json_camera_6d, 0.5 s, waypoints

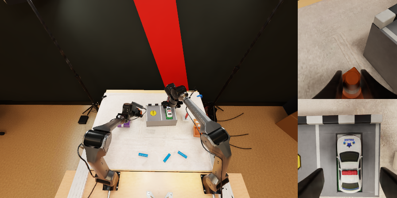R 157 60 865, 0 41 91, 100 -5 2, 67. L -83 96 973, 42 -9 90, 85 38 -35, 21. Camera 876, -3 -63 -77
{"right": {"position": [0.157, 0.060, 0.865], "rotation": [-0.051, -0.911, 0.410, 0.999, -0.047, 0.020], "gripper": 0.067}, "left": {"position": [-0.083, 0.096, 0.973], "rotation": [0.309, -0.921, -0.239, 0.855, 0.379, -0.354], "gripper": 0.021}}

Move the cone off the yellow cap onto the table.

{"right": {"position": [0.156, 0.070, 0.868], "rotation": [-0.051, -0.902, 0.429, 0.999, -0.052, 0.009], "gripper": 0.068}, "left": {"position": [-0.083, 0.109, 0.990], "rotation": [0.317, -0.914, -0.254, 0.851, 0.392, -0.348], "gripper": 0.000}}
